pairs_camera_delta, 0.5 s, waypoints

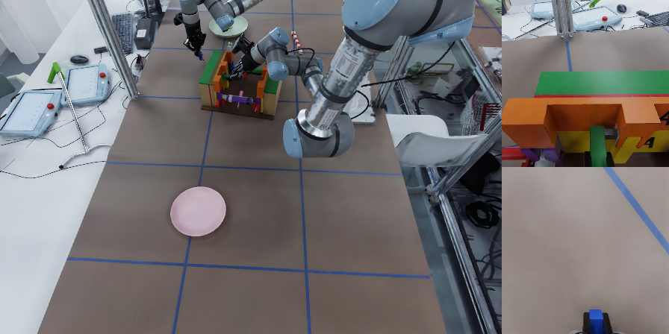R -275 -589 1594, 1 58 82, 68 -60 42, 14. L -93 -404 1394, -67 31 67, 20 -80 57, 17. Camera 1026, 0 -58 -82

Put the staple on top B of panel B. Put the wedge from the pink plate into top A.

R: grip=-14 | L: position x=+1 y=-2 z=+1 grip=+19
